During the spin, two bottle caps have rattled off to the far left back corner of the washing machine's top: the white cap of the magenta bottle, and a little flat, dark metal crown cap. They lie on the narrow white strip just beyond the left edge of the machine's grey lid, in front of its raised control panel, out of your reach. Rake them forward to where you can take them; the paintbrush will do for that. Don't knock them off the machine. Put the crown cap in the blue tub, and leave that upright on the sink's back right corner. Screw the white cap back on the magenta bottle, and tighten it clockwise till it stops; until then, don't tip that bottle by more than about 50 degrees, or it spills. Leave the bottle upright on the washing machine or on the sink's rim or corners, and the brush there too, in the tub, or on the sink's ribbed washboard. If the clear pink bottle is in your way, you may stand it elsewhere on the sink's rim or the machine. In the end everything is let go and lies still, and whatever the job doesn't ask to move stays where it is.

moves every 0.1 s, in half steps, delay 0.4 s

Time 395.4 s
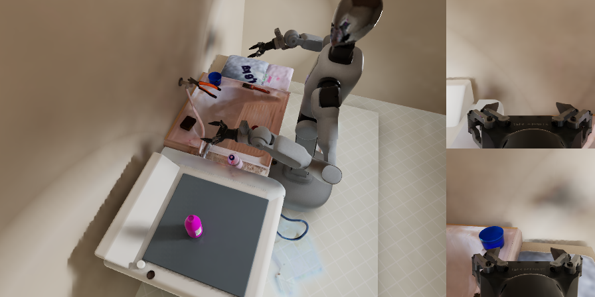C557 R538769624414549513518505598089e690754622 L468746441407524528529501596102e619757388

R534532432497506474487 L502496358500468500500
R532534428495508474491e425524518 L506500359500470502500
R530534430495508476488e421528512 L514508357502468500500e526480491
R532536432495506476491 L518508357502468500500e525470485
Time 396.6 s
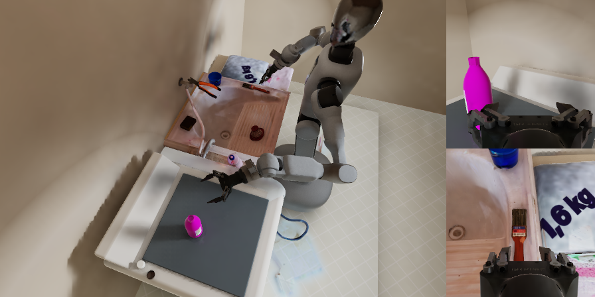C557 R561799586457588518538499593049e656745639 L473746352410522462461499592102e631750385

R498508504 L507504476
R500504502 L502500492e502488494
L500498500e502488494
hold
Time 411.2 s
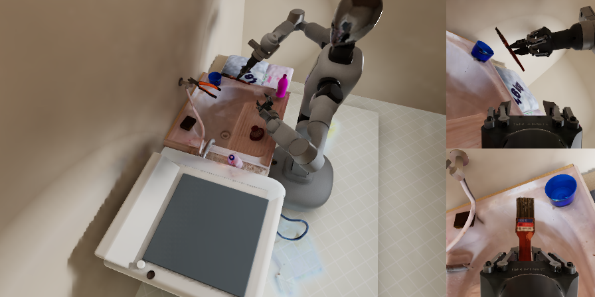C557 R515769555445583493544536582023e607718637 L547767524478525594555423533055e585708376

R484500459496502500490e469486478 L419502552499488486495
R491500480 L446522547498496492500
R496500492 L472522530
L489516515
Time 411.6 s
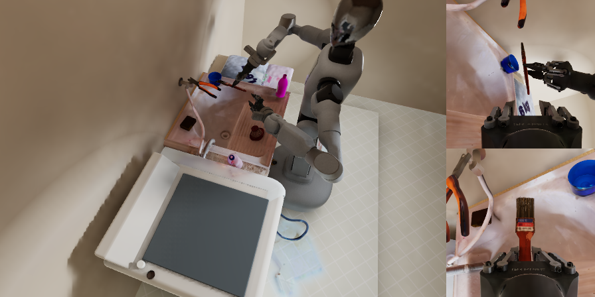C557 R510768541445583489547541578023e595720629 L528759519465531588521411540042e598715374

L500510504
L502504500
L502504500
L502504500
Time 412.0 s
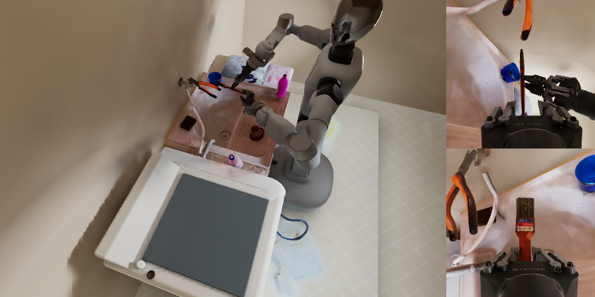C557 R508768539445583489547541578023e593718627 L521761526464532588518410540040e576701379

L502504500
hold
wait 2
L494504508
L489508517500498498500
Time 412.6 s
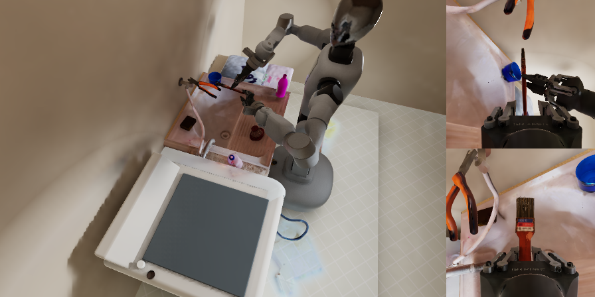C557 R508768539445583489547541578023e592718627 L521762526465533588518411541040e573699381

L478516533500498498494
L471522548500498498494
L476520539498500500491
L485512527498502502494
L491504515500500500466e488510509
L496500504500500500469e500514496
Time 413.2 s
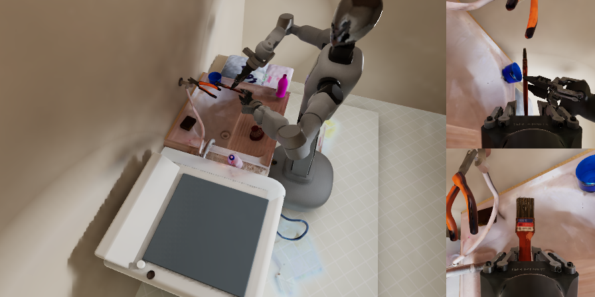C557 R508768539445583489547541578023e592718627 L518764531464533587515410541037e564694387

L498498500500500500480
L498500500500500500491
L498500500500500500491
L498500498500500500491
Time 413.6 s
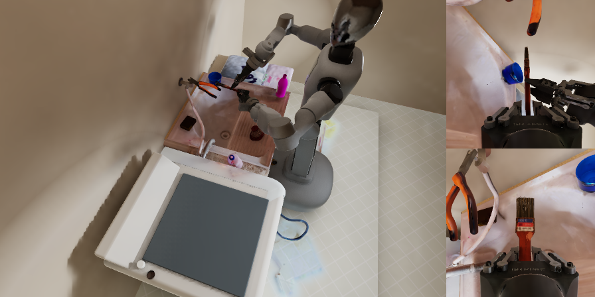C557 R508768539445583489547541578023e592718627 L515767536464534587516410541014e555692395

hold
hold
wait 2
R500500500500500500522
R500500500500500500522
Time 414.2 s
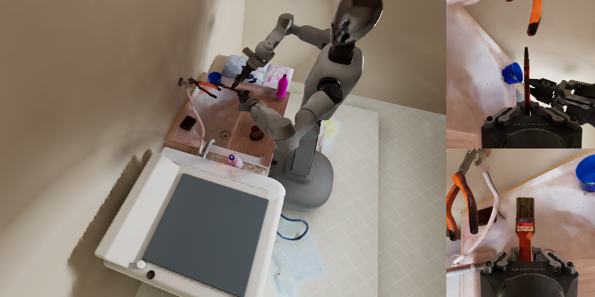C557 R508768539445583489547541578023e592718627 L515767536465534587515410541009e555693394

R500500502500500500518
R500500502500500500506
hold
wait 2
R510486501
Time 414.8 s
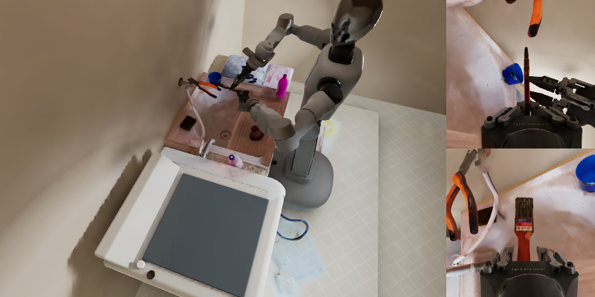C557 R508768539445583489547541578042e592718627 L515767536464534587515410541009e555693394

R518474503
R539442510500498502500 L502498502
R557420519500498504500 L500496500
R563420559511488515500 L498478494498498508491e523514477
R565438593521478525500e626464579 L495460486499498512491e538518466
R564460617526474531500 L493424476497498520491
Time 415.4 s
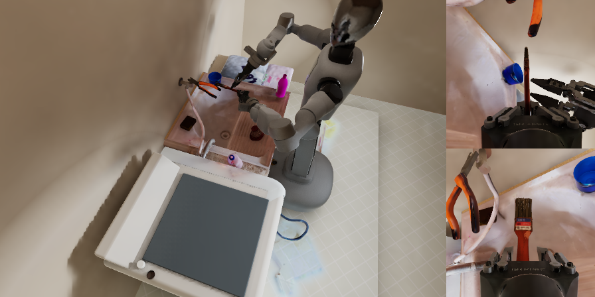C557 R513763540446583489547541578043e597715631 L515767536464534587515410541009e557693393

R563474625528472533500 L484396467494496530491
R567484631530472530500 L479380453492496538491
R569486628530474528500 L475378439488494541491
R567488631528476529505 L454390420482490541491
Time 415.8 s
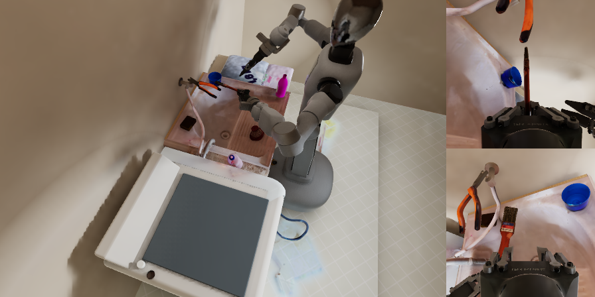C557 R523750554436576491532538587043e614710640 L514761533461533586521412543009e562696388

R565488633528476529505 L443406409476488541491
R561496623525480523505 L426438394470482538491
R556498613521482521500e648448420 L422462386468480534491
R539500590513490513500e589454441 L415480380466480530491
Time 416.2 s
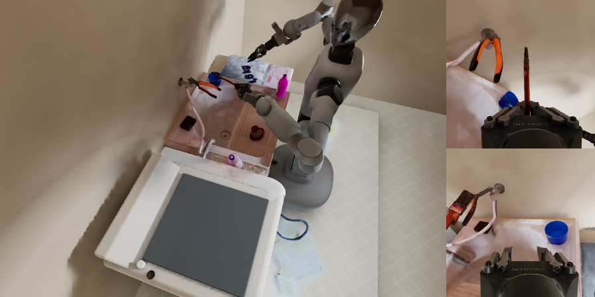C557 R535744580420559489503522598044e661708647 L508739521449530581542426553009e583707377

R528504567510494507500 L411490377463478528491
R512500531506496506500 L411496377463476528491
R505506516 L415502376463478526491
L421504374463480522491
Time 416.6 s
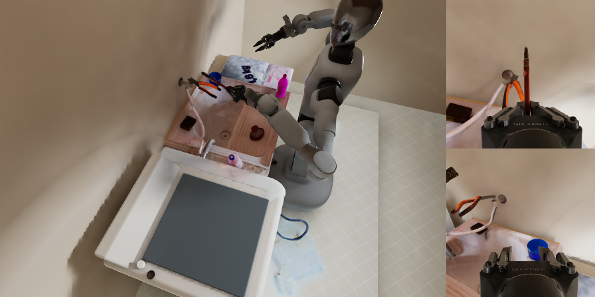C557 R546741604412545483483502598049e699701634 L492728497431532565551458575009e597722374

L423504372463480522491
L429504370463482518491
L435506365463482514491
L438502359461482512491
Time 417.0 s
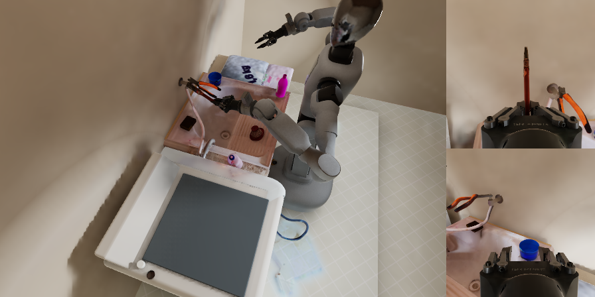C557 R548740607411543483481499598049e703698630 L477728474417532546545488589009e601724374

L446508359460484508491e510476493
L452506354460484504491e510472493
L458506354460486500491
L466504354460486496491
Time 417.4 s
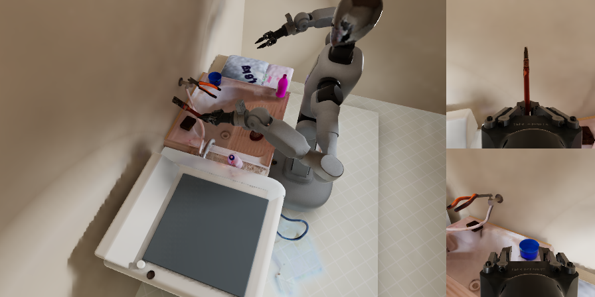C557 R548741607411543483481499598049e703698630 L461729445408530523531525592009e604723373

L472506349460486494491
L478504351461488490491
L482506347461486486491
L488504346461486486491
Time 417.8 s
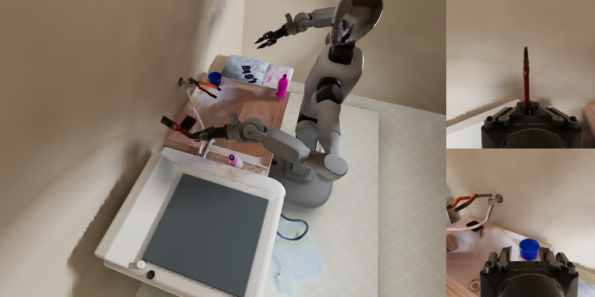C557 R548741608411543483481499598049e703698630 L453730419406533507523549584009e605720372

L494506348463488482491
L500506348463488480491
L500504348463486480491
L504508346463486476491
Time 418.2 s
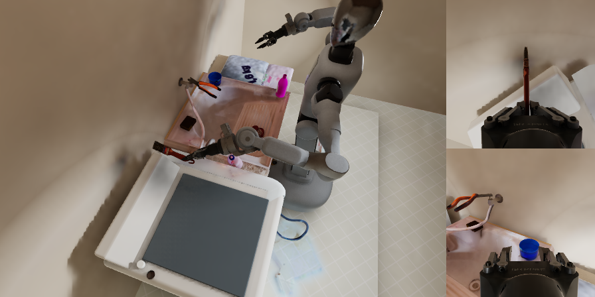C557 R548741608411543483481499598049e703698630 L449731385409540486522573565009e604715372

L504506348463486476491
L506504345465486478491
L508508347465486478491
L510508345463486476491
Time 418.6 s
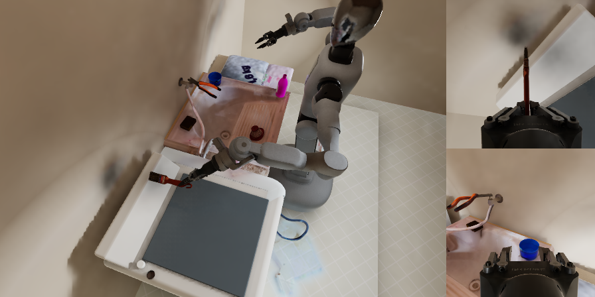C557 R548741608411543483481499598049e703698630 L449733355418547466531585543009e599710372

L510508347463486476491
L506516347467488480491
L504526346471488480491
L500542360479488485491
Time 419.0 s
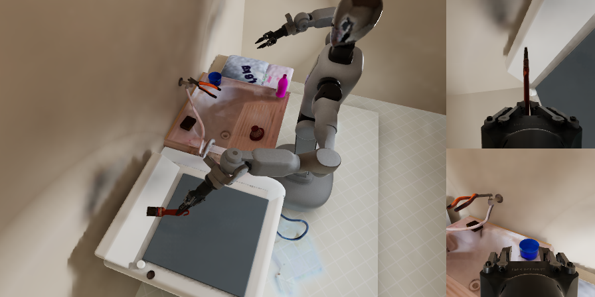C557 R548741608411543483481499598049e703698630 L450734324430547446543588521009e591707374

L498552380488490493491
L503544410494492494491
L509530435496494496491
L506514466
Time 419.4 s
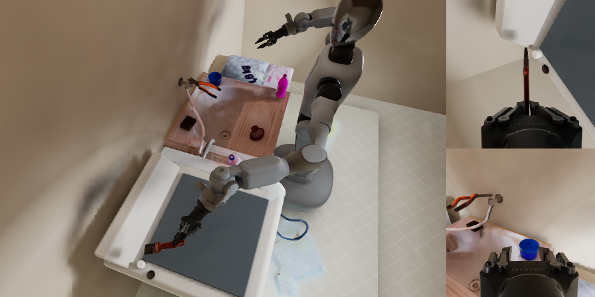C557 R548741608411543483481499598049e703698630 L447739296439543433553585505009e578706378

L509506483e494490504
L504500496e500490500
L502496498
hold
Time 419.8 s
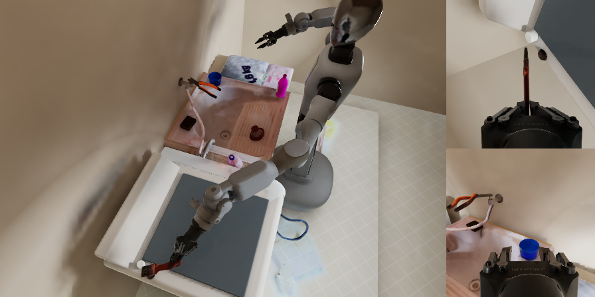C557 R548741608411543483481499598049e703698630 L447746284442542430555583504009e568706383

hold
hold
hold
hold
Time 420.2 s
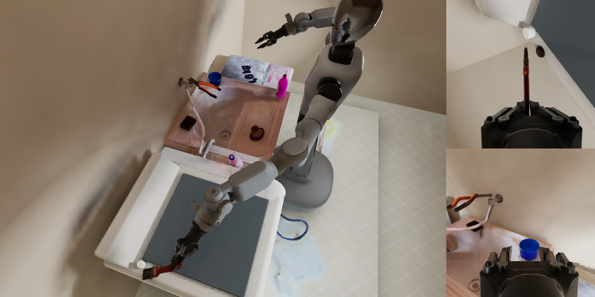C557 R548741608411543483481499598049e703698630 L447746284442542430555583504009e567705384

hold
hold
hold
L498506500
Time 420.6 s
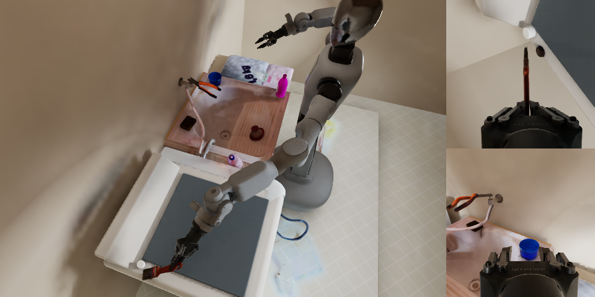C557 R548741608411543483481499598049e703698630 L447746284442542430556583504009e567705384

L496512502
L498512502
L498512502502502500491
L498514502
L500510498
L498510500
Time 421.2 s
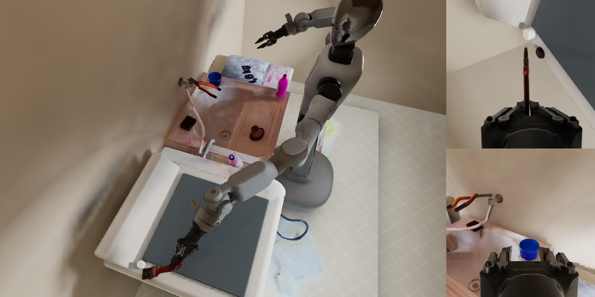C557 R548741608411543483481499598049e703698630 L447747284442542430555583504009e567705384

L496514502
L498512502
L500510500e494490504
L500510500e492488504
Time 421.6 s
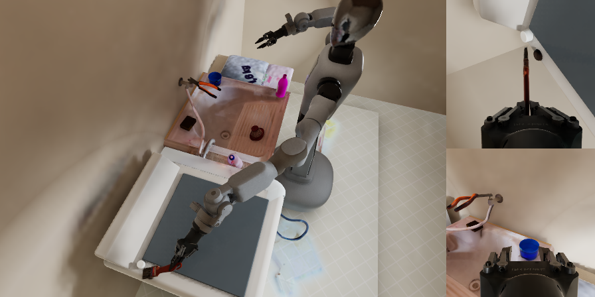C557 R548741608411543483481499598049e703698630 L446749284441542431555584505009e567706384

L500506498
L502508498
L500510498
L500512500
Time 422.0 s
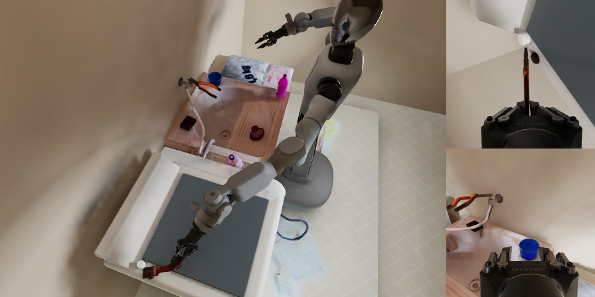C557 R548741608411543483481499598049e703698630 L446752285441543431555584505009e566705385

L500512500
L500512500
L500508500
L500506502
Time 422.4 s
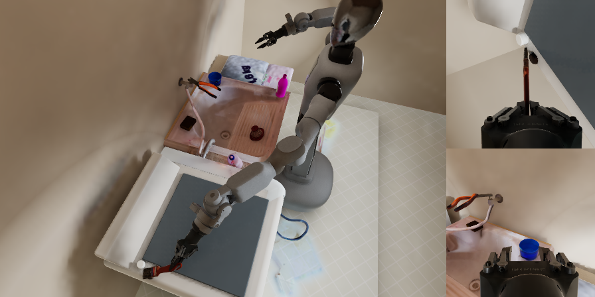C557 R548741608411543483481499598049e703698630 L446753285441542431555584505009e565705385

L500500500
hold
hold
hold
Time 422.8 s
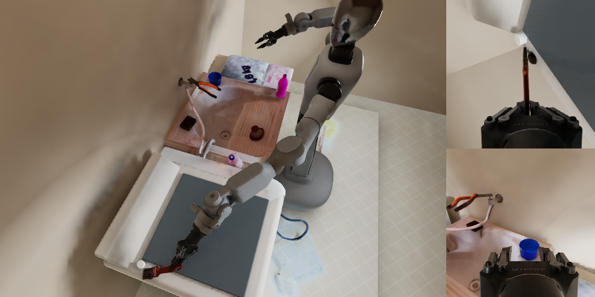C557 R548741608411543483481499598049e703698630 L446754284441542431554584504009e565705385

hold
L512500501
L524496501500498496491
L534494498502498492491
L532490504503500490491
L538488502503500488491
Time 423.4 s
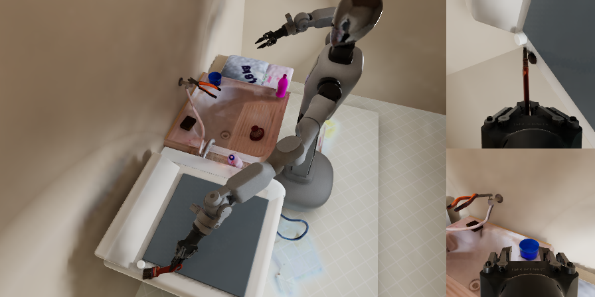C557 R548741608411543483481499598049e703698630 L446754284441542431555583504009e566705385

L540486500503500486491
L540484498503500484491
L544482494503500482491
L549486485503500486491
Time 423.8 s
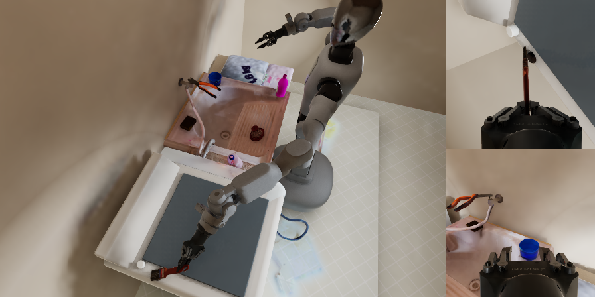C557 R548741608411543483481499598049e703698630 L454752283446546430561579506009e572704381

L553490481503500490491
L553494481
L551496483502502496491
L549496483
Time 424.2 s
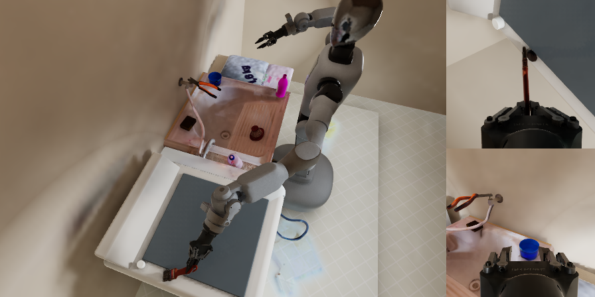C557 R548741608411543483481499598049e703698630 L464749282452554431571570507009e578704378

L549498483500500498491
L549498483
L549498485502502498491
L549498483
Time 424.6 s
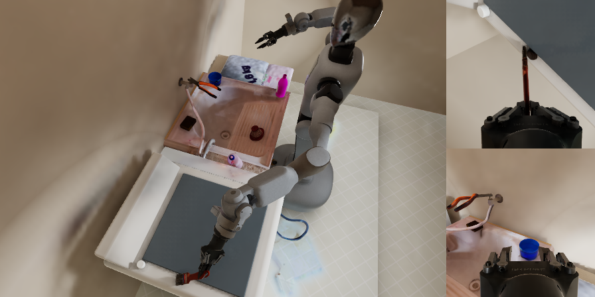C557 R548741608411543483481499598049e703698630 L475747277455557431574567507009e585708375

L547498483500502498491
L543498486e528528497
L539500486e524528499
L533500488
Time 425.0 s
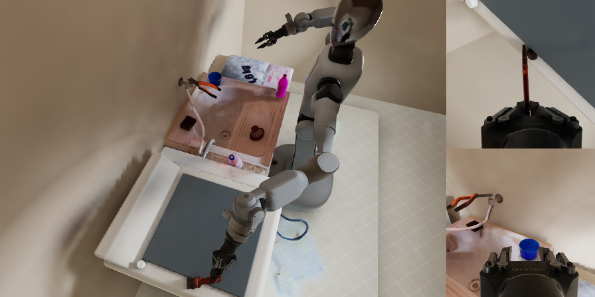C557 R548741608411543483481499598049e703698630 L487747273456558432575565507009e594713373

L537500486
L535500486500502500491
L530500490
L506490498500500502491
